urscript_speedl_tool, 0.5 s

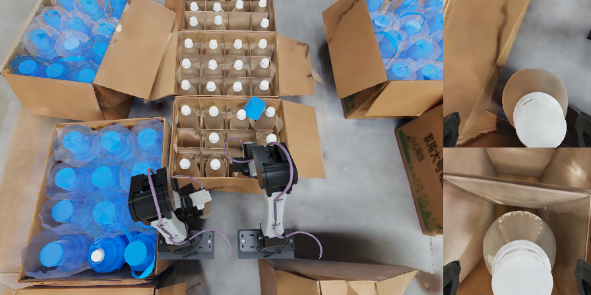R 131 1039 290, -4 92 39, 99 -1 11, 89. L -95 1012 105, 39 90 22, 38 6 -92, 89. Camera 1388, 1 94 33, 100 -1 0

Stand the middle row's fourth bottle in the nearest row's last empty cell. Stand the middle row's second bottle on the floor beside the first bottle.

speedl(in_tool([0.034, 0.006, -0.072, 0.00, 0.01, 0.00]), a=5) # right
rq_move(0) # right
speedl(in_tool([0.086, -0.056, -0.091, 0.10, 0.00, -0.21]), a=5) # left
rq_move(0) # left
